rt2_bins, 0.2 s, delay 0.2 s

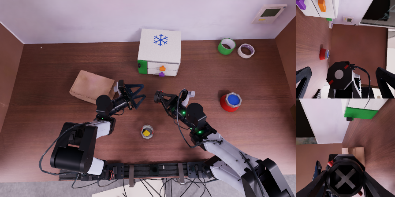R 304 -35 183, 71 67 -23, -13 -20 -97, 51. L 336 55 183, 48 -87 0, 9 5 99, 93. Camera 29 34 894, 36 -1 -93, -2 -100 0

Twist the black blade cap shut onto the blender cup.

0 127 134 129 134 125 127 160 128 128 128 128 128 128 0
